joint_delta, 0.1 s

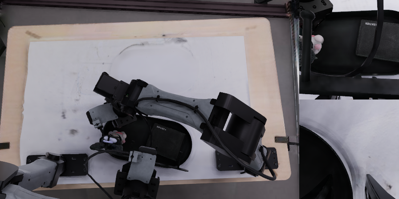R joints 63 121 83 -35 -22 -48, 149 124 25, -21 42 -89, 91 42 -1, 37. L joints -107 92 74 -77 -31 -96, 4 34 146, 52 -8 -85, -21 -98 -4, 36. Camera 60 6 799, 19 -1 -98, -3 -100 0

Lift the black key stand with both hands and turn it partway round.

R499500496504503502499 L502492493521498503499
